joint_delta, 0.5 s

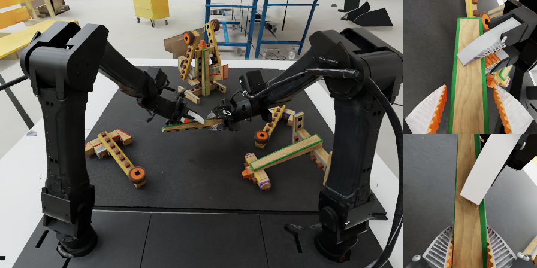R joints 25 110 59 1 -42 -88, 373 -17 110, 22 80 -56, 74 24 63, 28. L joints -15 114 67 -16 56 0, 360 31 120, 0 -87 -49, -52 -42 75, 46. Camera -218 11 557, 77 0 -64, 1 -100 1

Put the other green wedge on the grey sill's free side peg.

R500500501500500500487 L499500498501498498474
